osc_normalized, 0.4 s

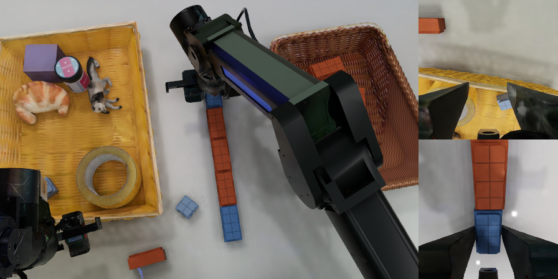R 502 -102 18, 9 -2 -100, 11 99 -1, 31. L 282 201 125, 6 1 -100, -3 100 0, 46. Camera 210 -22 802, 25 -6 -97, -24 -97 0

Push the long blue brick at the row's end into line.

[0.001, 0.001, 0.014, 0.000, 0.000, 0.000, 1.00, 0.000, 0.000, 0.000, 0.000, 0.000, 0.000, -0.11]
